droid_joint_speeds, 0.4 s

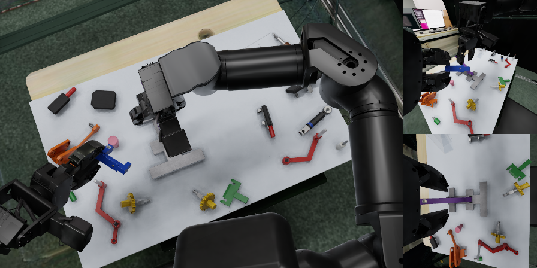R joints -95 -23 98 -92 14 -18 75, 468 7 112, 17 3 -99, 2 100 3, 56. L joints -69 93 -71 -133 -2 -14 -36, 392 167 215, 40 -64 -66, -42 51 -75, 20. Camera 131 40 1046, 25 -12 -96, -39 -92 1

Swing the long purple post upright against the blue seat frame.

[-0.01, 0.04, 0.01, 0.07, -0.03, -0.06, 0.03, 0.31, 0.00, 0.00, 0.00, 0.00, 0.00, 0.00, 0.00, 1.00]
